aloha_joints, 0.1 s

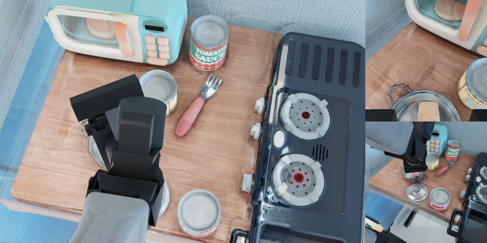R joints 3 81 31 5 -24 -23, 317 70 39, 62 44 -65, 58 -81 0, 21. Camera 88 -78 747, 37 8 -92, 21 -98 0
[0.054, 1.417, 0.547, 0.079, -0.413, -0.397, 0.29]

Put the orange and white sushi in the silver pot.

[0.062, 1.434, 0.525, 0.106, -0.413, -0.383, 0.11]
